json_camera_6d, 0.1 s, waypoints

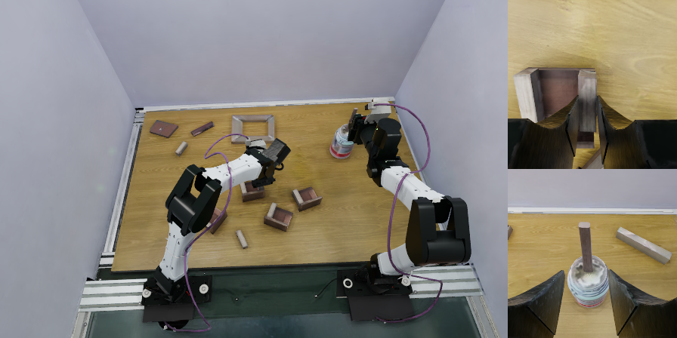R 343 -149 972, -7 -74 67, 100 -7 2, 46. L 21 46 1068, -11 4 99, 97 -22 11, 17. Camera 970, -2 -53 -85
{"right": {"position": [0.343, -0.149, 0.972], "rotation": [-0.032, -0.673, -0.739, 0.997, -0.072, 0.022], "gripper": 0.046}, "left": {"position": [0.021, 0.046, 1.068], "rotation": [-0.219, -0.976, 0.016, 0.970, -0.216, 0.112], "gripper": 0.017}}

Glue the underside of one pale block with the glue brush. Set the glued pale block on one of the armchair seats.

{"right": {"position": [0.343, -0.149, 0.973], "rotation": [-0.029, -0.678, -0.734, 0.997, -0.067, 0.023], "gripper": 0.046}, "left": {"position": [0.019, 0.058, 1.081], "rotation": [-0.203, -0.978, 0.039, 0.970, -0.196, 0.141], "gripper": 0.000}}
